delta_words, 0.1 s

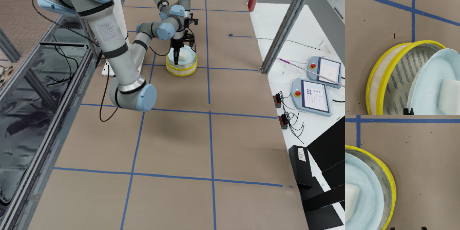R 25 843 1003, 0 100 0, -7 0 -100, 38. L 71 888 1221, -4 83 -56, -7 -56 -83, 3. Camera 996, 0 82 57, 100 0 0

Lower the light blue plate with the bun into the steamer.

R tipaway 0 open 1 L down 26 near 1 tipaway 0 close 3
